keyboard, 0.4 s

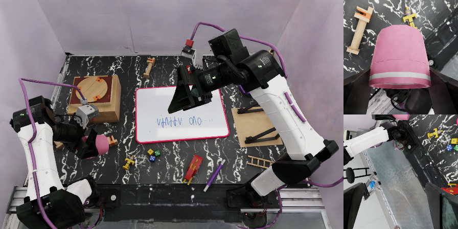R 24 540 346, -84 54 -2, 44 71 54, 91. L -277 739 309, 52 82 25, 70 -24 -67, 76. Camera 930, 1 86 51, 100 -1 0

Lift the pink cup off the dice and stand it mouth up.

L> a49 f28 s5 k9 j14 x40
